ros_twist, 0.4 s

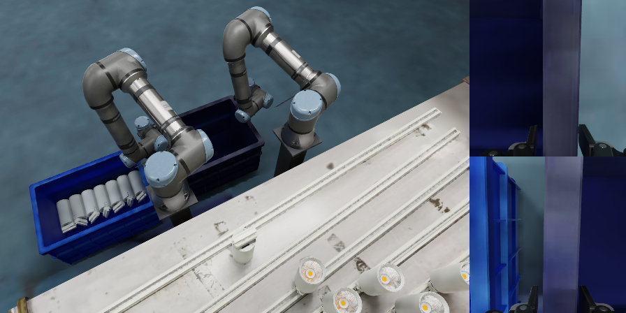R -435 -288 368, -1 0 -100, 2 100 0, 44. L -423 291 366, 0 0 -100, 2 100 0, 44. Camera 570 -327 1803, -47 25 -85, 48 88 0

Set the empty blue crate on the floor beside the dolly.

right_twist: {linear: {x: 0.002, y: -0.002, z: 0.004}, angular: {x: 0.00, y: 0.00, z: 0.00}}
right_gripper: {position: 0.032}
left_twist: {linear: {x: 0.002, y: 0.000, z: 0.007}, angular: {x: 0.00, y: 0.00, z: 0.00}}
left_gripper: {position: 0.033}
